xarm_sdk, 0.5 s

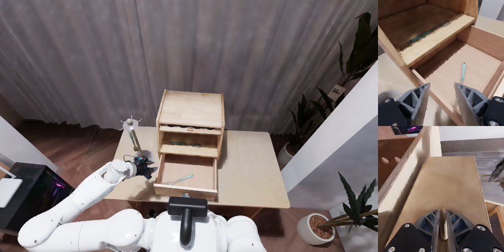R 270 25 89, 64 74 -18, 12 13 98, 9. L 369 207 234, 52 -54 -66, -74 -68 -2, 33. Camera -120 -8 1198, 64 3 -77, 6 -100 2
right.set_servo_cartesian([269.6, 25.2, 88.5, 100.2, -0.4, 139.0])
right.set_gripper_position(90)
left.set_servo_cartesian([369.5, 206.5, 234.3, -178.6, -48.6, -48.4])
left.set_gripper_position(327)

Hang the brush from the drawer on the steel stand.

right.set_servo_cartesian([269.6, 25.2, 88.5, 100.0, -0.4, 139.1])
right.set_gripper_position(0)
left.set_servo_cartesian([362.2, 191.9, 225.8, -179.5, -45.1, -52.0])
left.set_gripper_position(335)
